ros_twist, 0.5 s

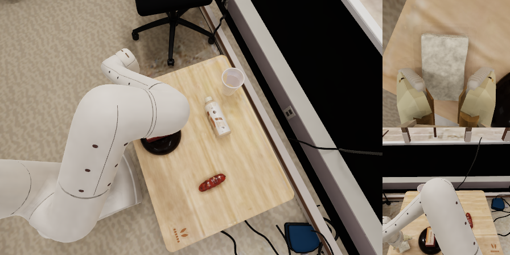R 360 284 32, 0 0 -100, 53 -85 0, 104. Camera 443 -161 911, 10 24 -97, 93 -38 0

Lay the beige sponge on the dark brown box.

twist: {linear: {x: 0.001, y: 0.000, z: -0.014}, angular: {x: 0.00, y: 0.00, z: 0.00}}
gripper: {position: 0.100}
